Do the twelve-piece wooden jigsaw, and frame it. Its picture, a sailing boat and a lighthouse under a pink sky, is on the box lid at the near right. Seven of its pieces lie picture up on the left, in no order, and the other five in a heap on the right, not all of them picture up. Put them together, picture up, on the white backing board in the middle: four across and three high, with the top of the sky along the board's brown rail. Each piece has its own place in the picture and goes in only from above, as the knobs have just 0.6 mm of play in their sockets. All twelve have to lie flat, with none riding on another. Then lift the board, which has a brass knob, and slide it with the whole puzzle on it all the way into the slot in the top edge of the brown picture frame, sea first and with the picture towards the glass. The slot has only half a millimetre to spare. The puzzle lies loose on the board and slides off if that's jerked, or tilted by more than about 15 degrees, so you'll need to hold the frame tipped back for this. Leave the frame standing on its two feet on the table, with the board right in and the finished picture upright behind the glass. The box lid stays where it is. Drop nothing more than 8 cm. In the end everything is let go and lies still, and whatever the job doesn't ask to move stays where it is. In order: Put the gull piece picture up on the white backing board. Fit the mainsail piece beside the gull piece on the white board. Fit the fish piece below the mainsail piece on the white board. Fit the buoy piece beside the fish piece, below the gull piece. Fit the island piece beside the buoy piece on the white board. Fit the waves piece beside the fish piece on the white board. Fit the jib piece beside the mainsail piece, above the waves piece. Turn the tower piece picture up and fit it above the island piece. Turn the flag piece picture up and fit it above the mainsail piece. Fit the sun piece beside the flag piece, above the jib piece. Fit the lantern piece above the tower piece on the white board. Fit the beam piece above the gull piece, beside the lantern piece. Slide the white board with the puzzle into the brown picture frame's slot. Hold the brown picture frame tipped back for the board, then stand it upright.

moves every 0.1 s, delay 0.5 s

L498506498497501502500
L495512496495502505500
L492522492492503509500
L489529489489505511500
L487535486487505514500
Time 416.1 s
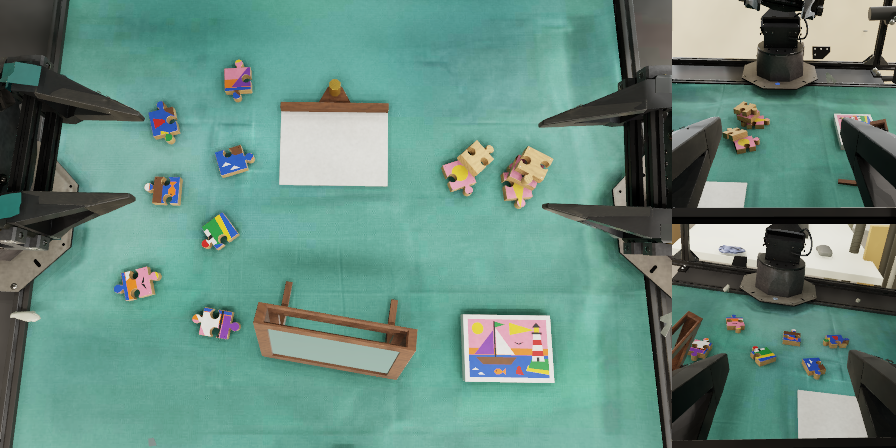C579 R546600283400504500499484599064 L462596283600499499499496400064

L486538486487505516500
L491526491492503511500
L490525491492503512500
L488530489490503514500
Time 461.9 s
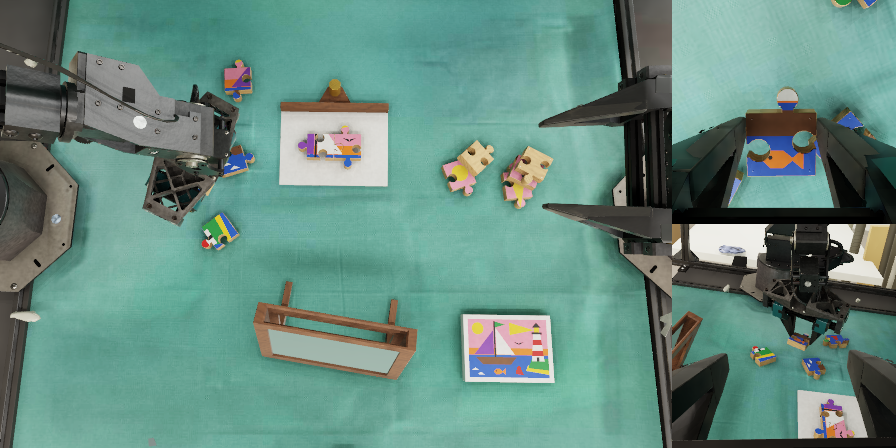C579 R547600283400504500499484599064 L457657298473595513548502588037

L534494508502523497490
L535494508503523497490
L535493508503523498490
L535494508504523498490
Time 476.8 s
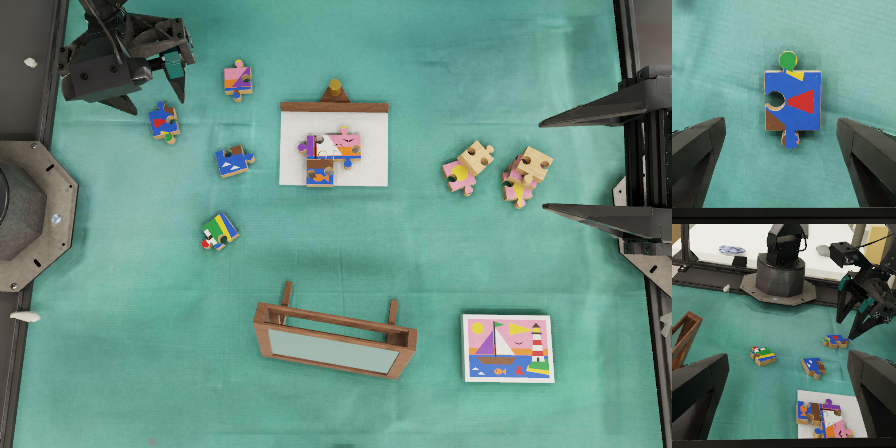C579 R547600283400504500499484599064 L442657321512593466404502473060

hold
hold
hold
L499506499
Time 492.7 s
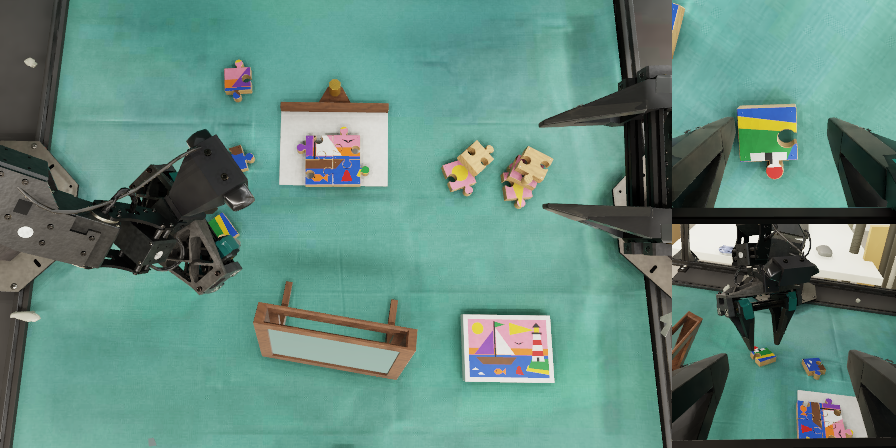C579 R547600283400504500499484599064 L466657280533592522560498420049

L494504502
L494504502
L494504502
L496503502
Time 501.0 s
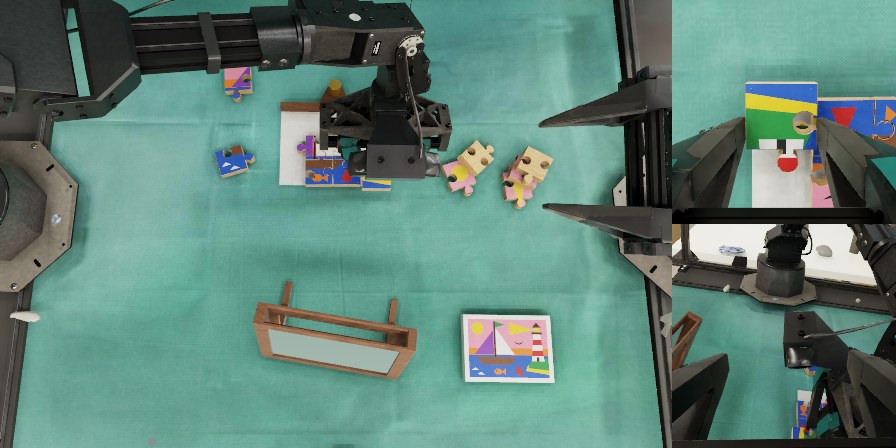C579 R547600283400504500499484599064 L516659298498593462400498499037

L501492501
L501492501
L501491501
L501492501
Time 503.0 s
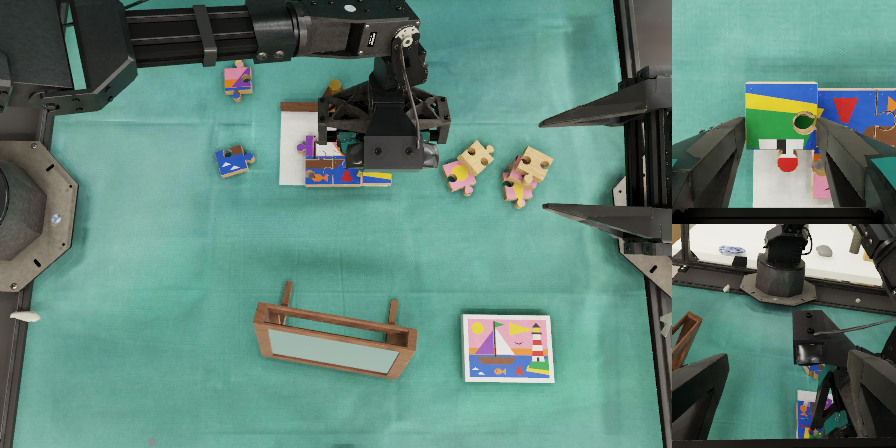C579 R547600283400504500499484599064 L516658300501592461400500499037

L496511502
L497511502
L496512502
L496512501
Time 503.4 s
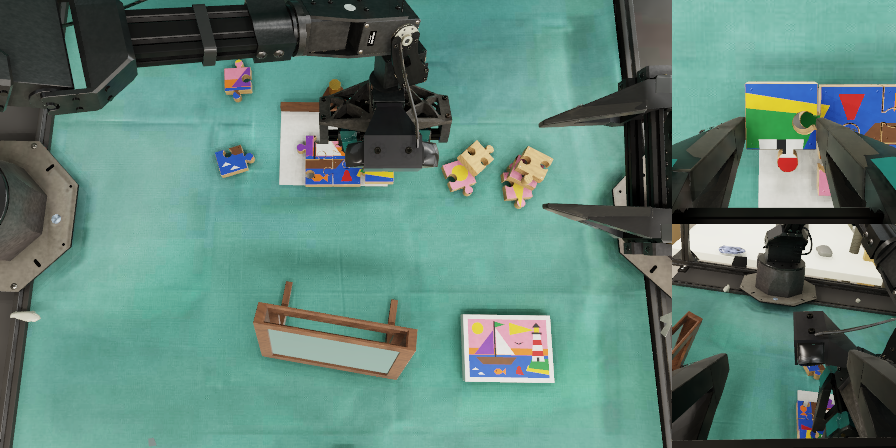C579 R547600283400504500499484599064 L517658300502592462400501499037

L496512500499500503490
L496512500499500503490
L496512500499500503490
L497510499
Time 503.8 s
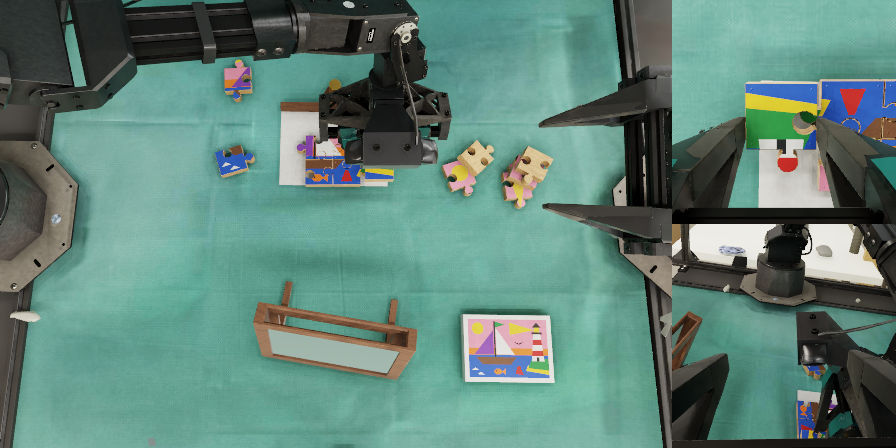C579 R547600283400504500499484599064 L517658301502592462400502499037

L498506500
L499503500
L499502499
hold
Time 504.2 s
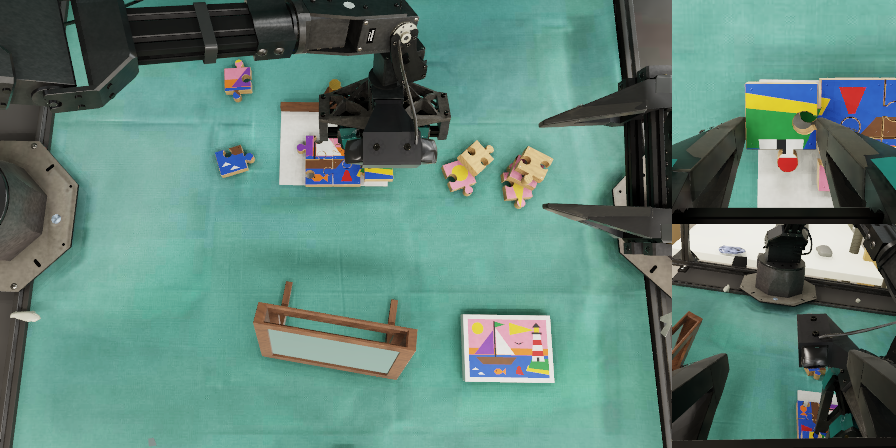C579 R547600283400504500499484599064 L517659301501592462400501499037

hold
hold
hold
hold
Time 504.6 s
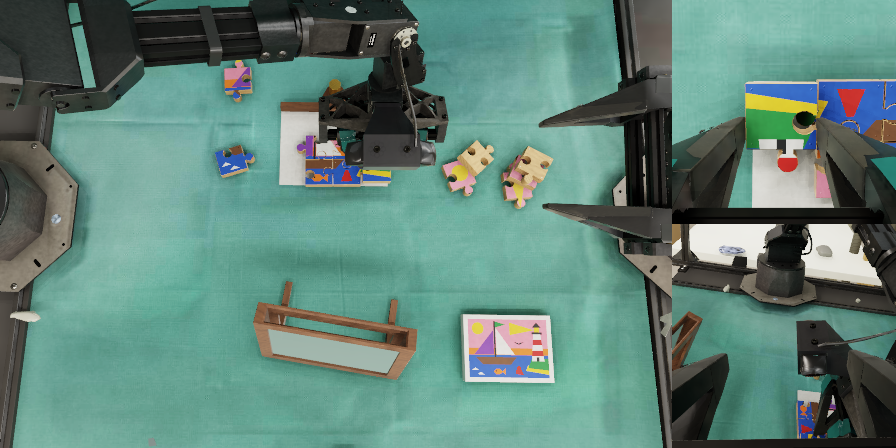C579 R547600283400504500499484599064 L516661301500592461400500499037

L500501500
L499503500
L499504500
L500504500
L500503499
L500502499
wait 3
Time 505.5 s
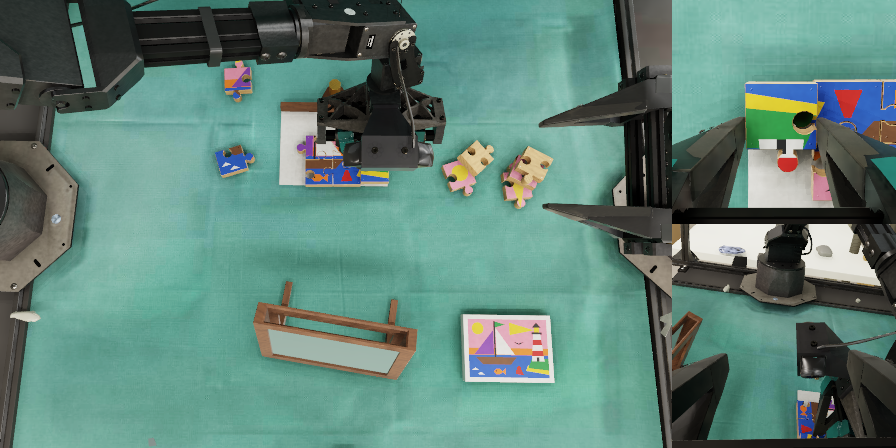C579 R547600283400504500499484599064 L516662301500592461400500499037

hold
hold
L499501500500500500514
L500499500500500500506
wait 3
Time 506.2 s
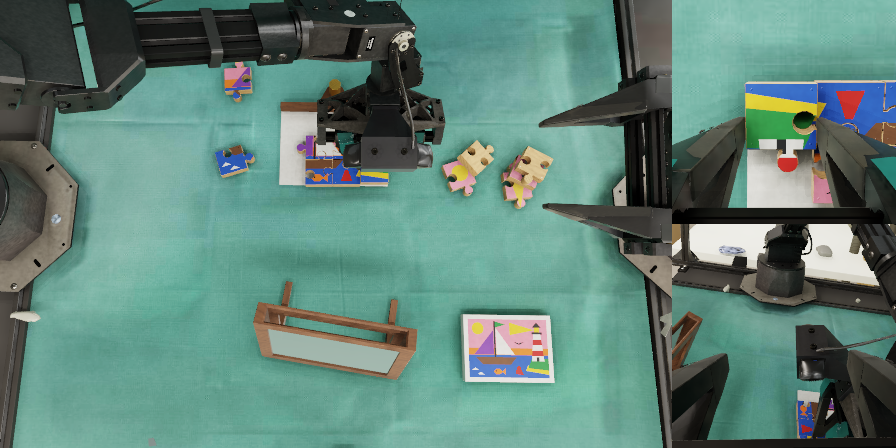C579 R547600283400504500499484599064 L516662301500592461400499499037

hold
hold
hold
hold
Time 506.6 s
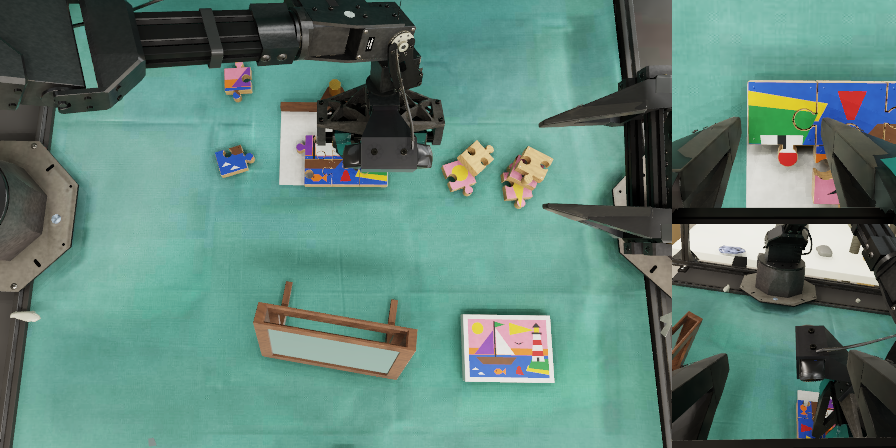C579 R547600283400504500499484599064 L516663301500592461400499499042

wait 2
L502494500500500498500
L503490501501500497500
L501486501501498498500
L499483501501497498500
L493484501503491500500
L488488502504486501500
L483492502504482501500
L481494501505481501500
L480494502505480501500
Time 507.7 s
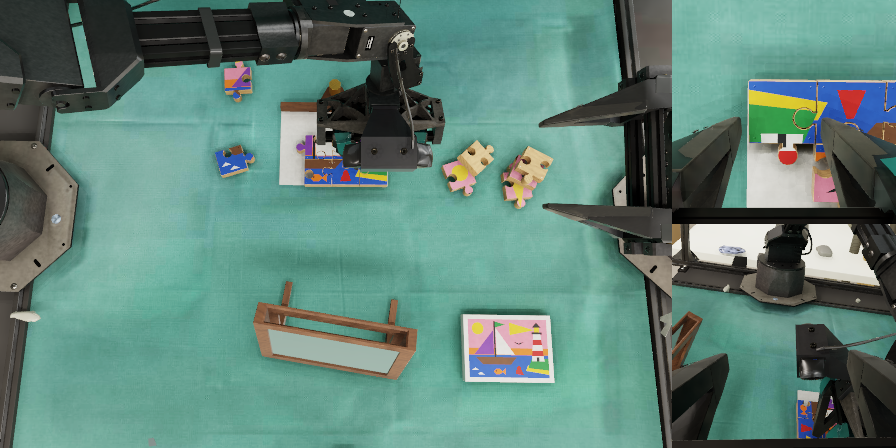C579 R547600283400504500499484599064 L515661301501592461400500498042

L480494503504479501500
L480495501504479500505
L479496502504480500505
L479496503504480500500
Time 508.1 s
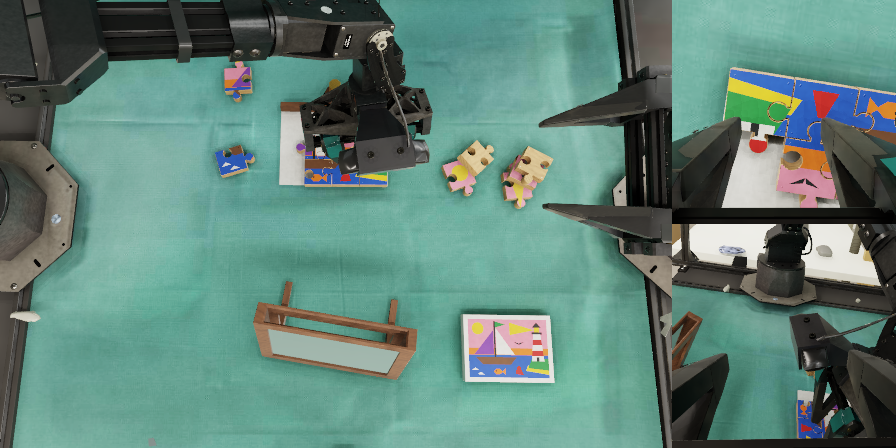C579 R547600283400504500499484599064 L510660302505594467403497477042

L480496502503479500500
L479497501503479500500
L479498502503479499500
L479498502503480499500
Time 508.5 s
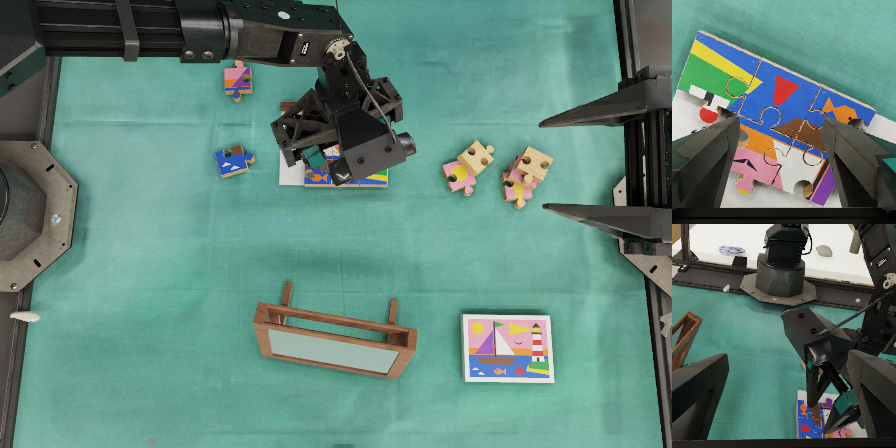C579 R547600283400504500499484599064 L503659302511596473412497452046

L479499501502480499500
L480499501502480498500
L480500501502480498500
L479500501502480498500
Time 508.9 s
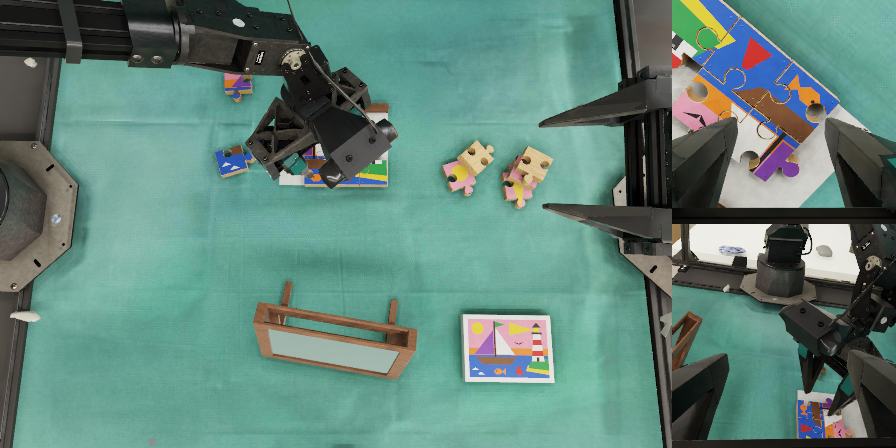C579 R547600283400504500499484599064 L496658303516597480428498430047

L479501501502480497500
L479501501501480497500
L479501500501480497500
L479501500501480497500
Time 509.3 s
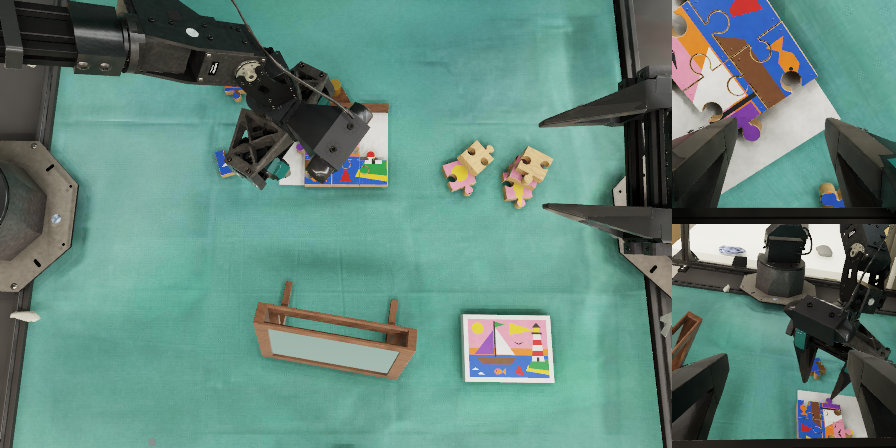C579 R547600283400504500499484599064 L488658304522597487449500414047

L479502500501481496500
L479503499500481496500
L479503500500481496500
L480503500500483496500
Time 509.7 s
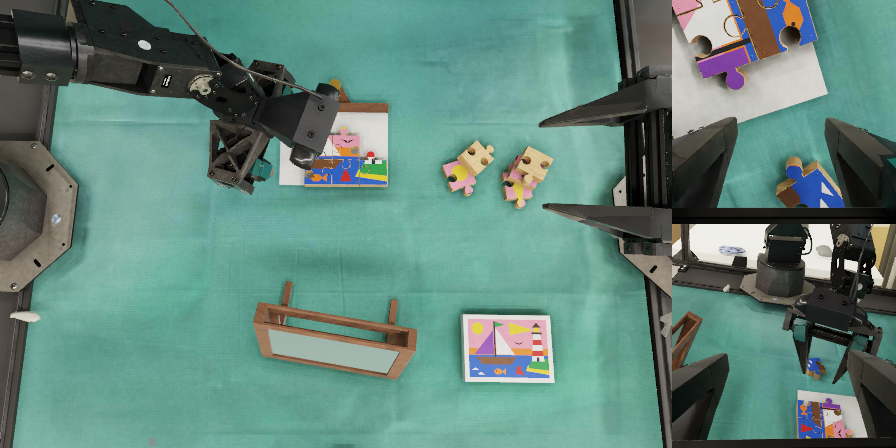C579 R547600283400504500499484599064 L481658305527596495475502403047

L483503499500486496500
L485503499500489497500
L491504499500494499500
L492504499500495499500
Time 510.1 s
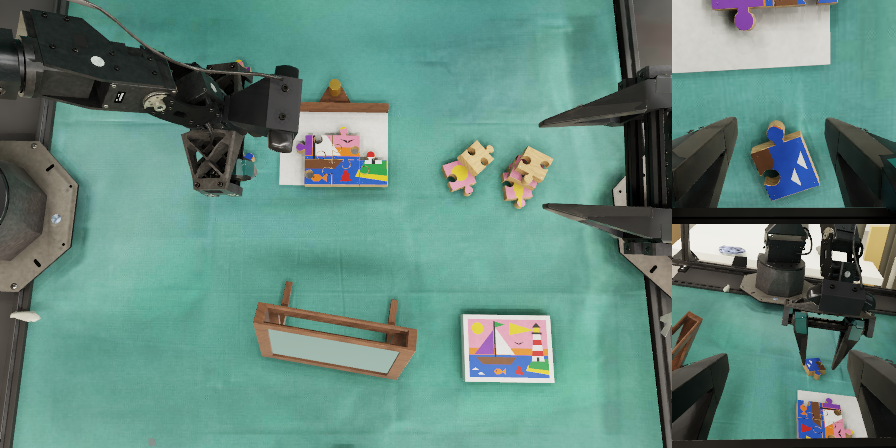C579 R547600283400504500499484599064 L474658305532595503502502400047

L491504499500494499500
L490504499500493498500
L490504499500493498500
L491505499500494498500
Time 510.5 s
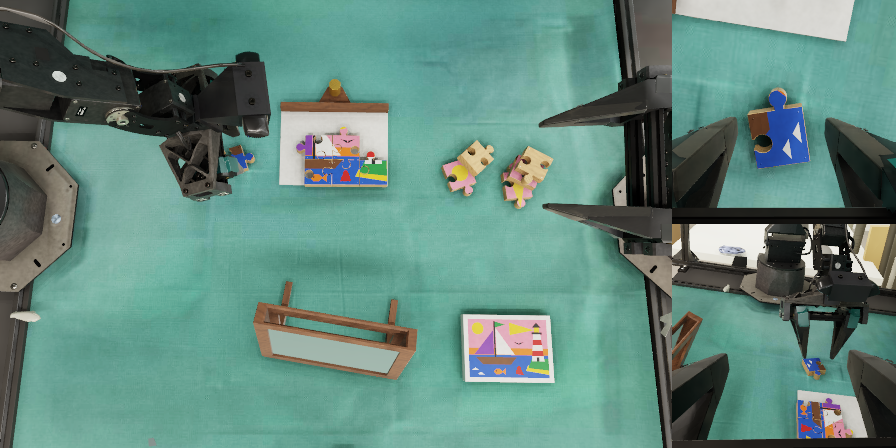C579 R547600283400504500499484599064 L469657305535593507518501402047

L494505499500497500500
L497504499
L497504498
L498504498
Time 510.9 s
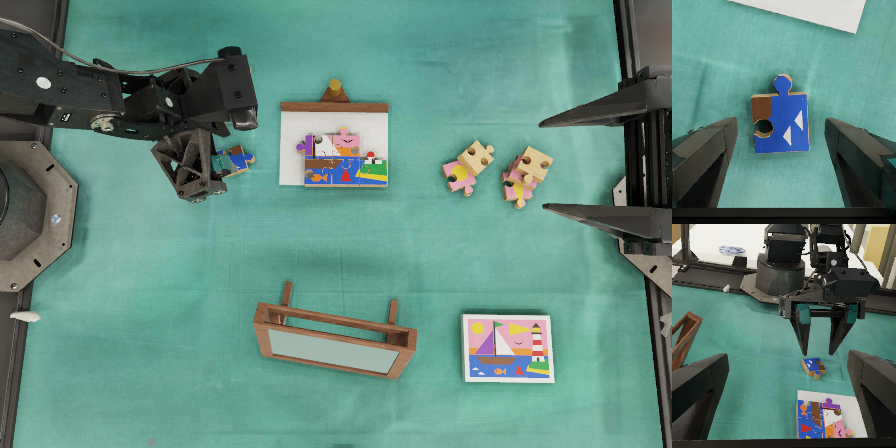C579 R547600283400504500499484599064 L467657305537592510528499404047

L498505498
L498505498
L499504498
L499504499
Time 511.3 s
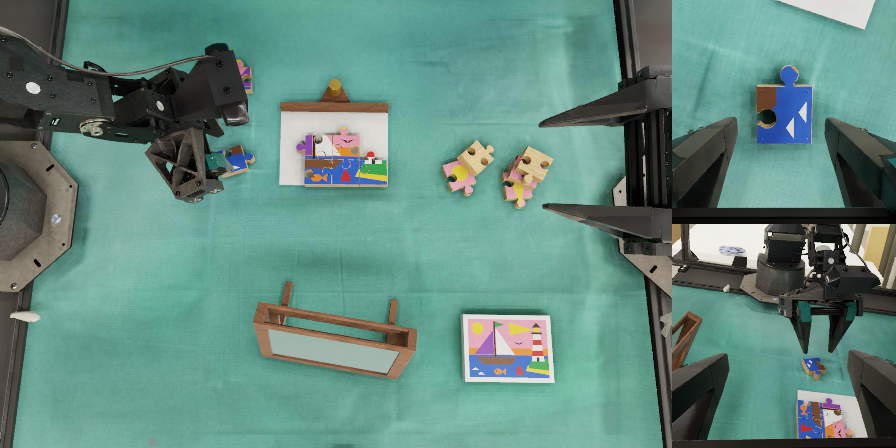C579 R547600283400504500499484599064 L466657306538592511531499405047

L499503500
hold
hold
hold
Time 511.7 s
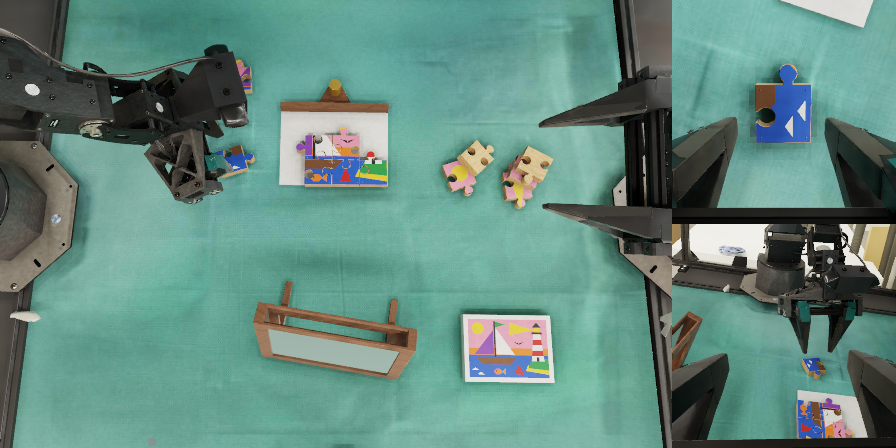C579 R547600283400504500499484599064 L465657305538592511531499405047

hold
L500505500
L500510500
L500511500
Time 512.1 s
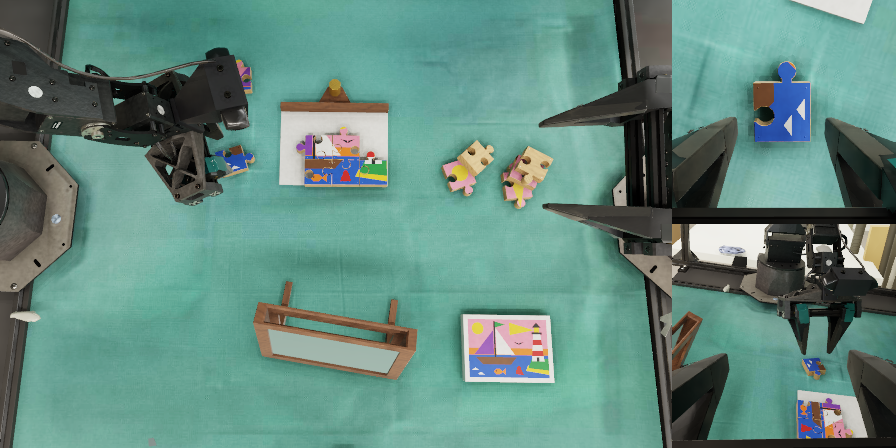C579 R547600283400504500499484599064 L465658305537592511531499405047

L500510499
L500506500
L500506499
L501506499
L500508499
L500507499
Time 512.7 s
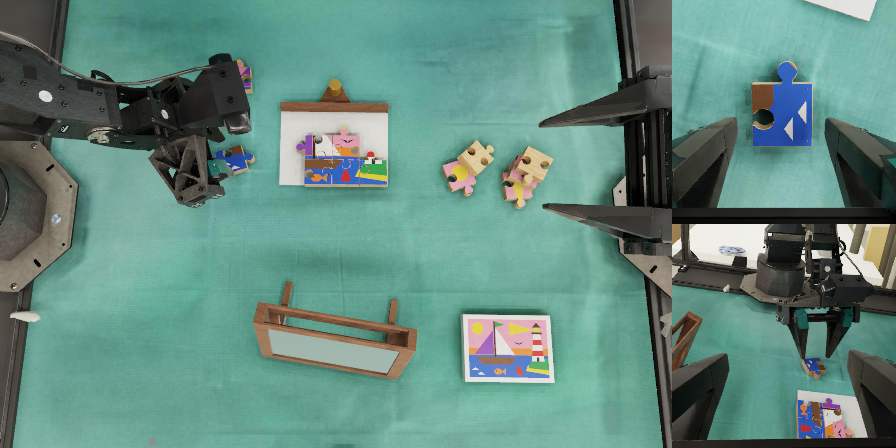C579 R547600283400504500499484599064 L465662305537592511531499405047

L500503500
hold
hold
hold
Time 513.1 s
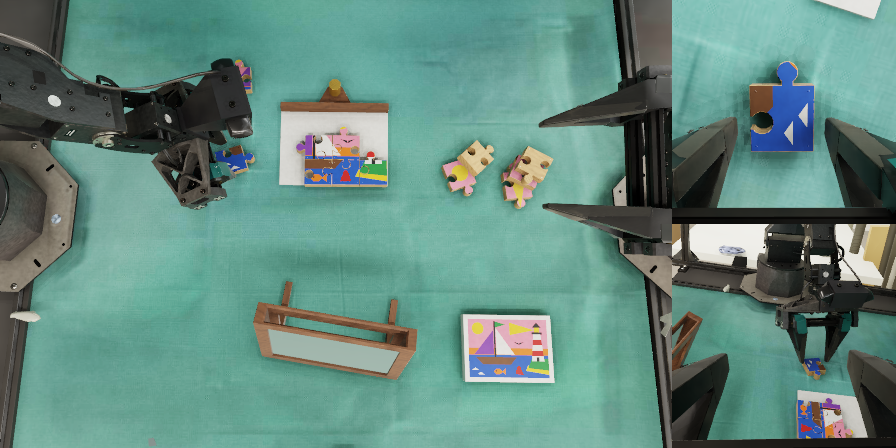C579 R547600283400504500499484599064 L465664305537592511531499405047

hold
hold
hold
L500500500500500500478
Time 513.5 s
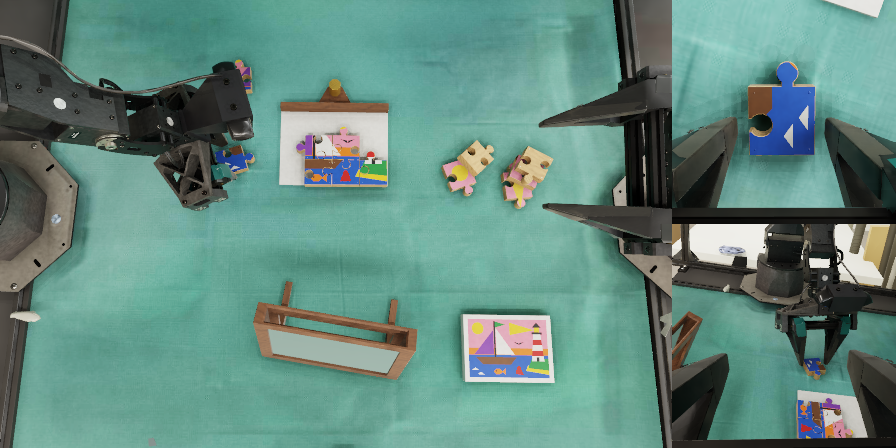C579 R547600283400504500499484599064 L465665305537592511531499405047

L500500500500500500478
L500500500500500500488
L499501500500500500491
L500500500500500500491
L500500500500500500491
L501498500501500499490
L502496500
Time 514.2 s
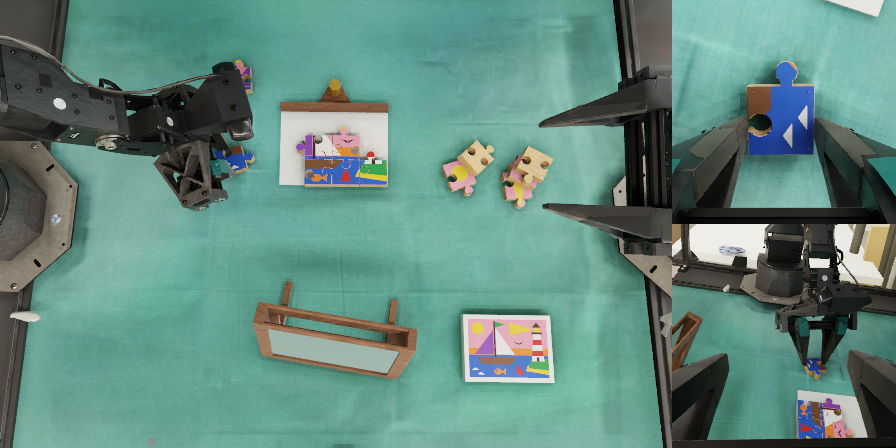C579 R547600283400504500499484599064 L465665305537592511531499405035

L502491500
L502486500
L507479500500501498490
L513474501500503498490
L528476502500509498490
L540481502500513499490
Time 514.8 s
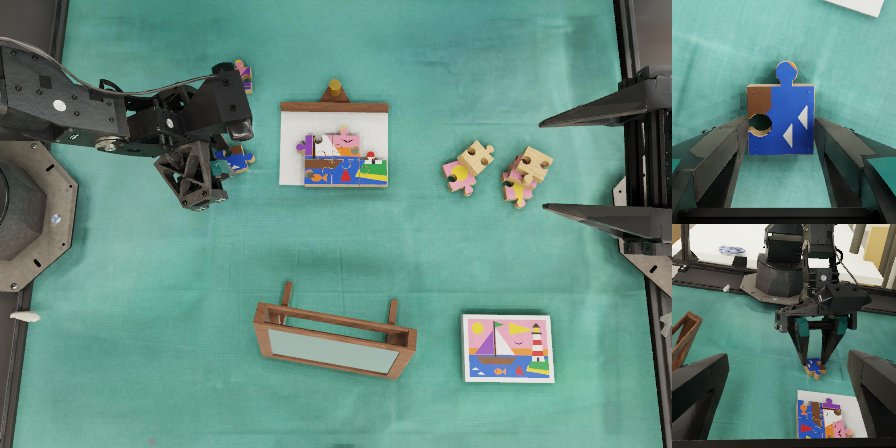C579 R547600283400504500499484599064 L465665305537592512531500405034

L531489501500509499490
L529491502499508499490
L530492502500509499490
L531491502500509499490
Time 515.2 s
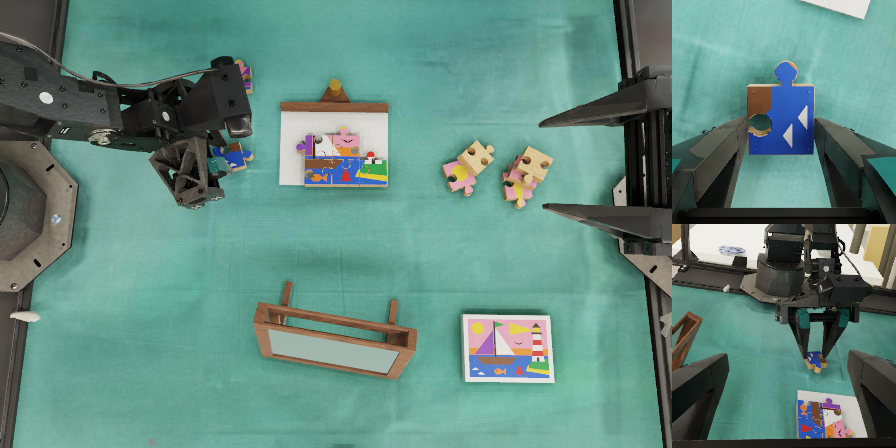C579 R547600283400504500499484599064 L468659304537592510525500403034

L524492503500506499490
L520495500499505498490
L517498498499504498490
L516498498500504498490
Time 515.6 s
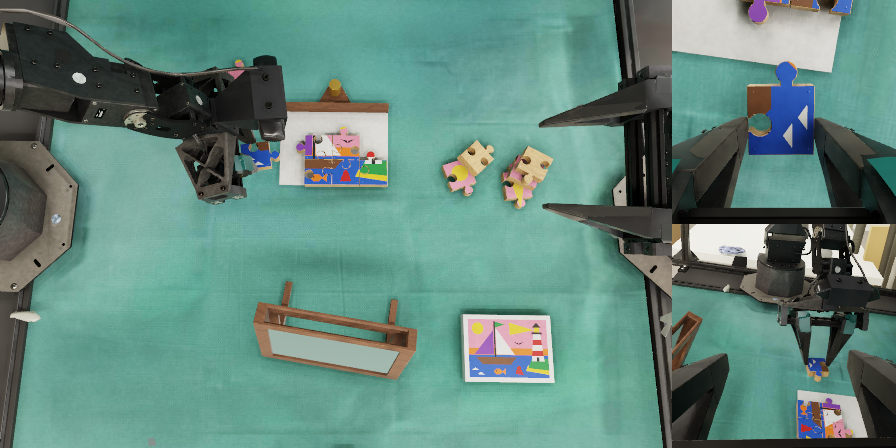C579 R547600283400504500499484599064 L478657304537593504511500401034

L514497499500503498490
L511497498500502498490
L508499497
L506500496
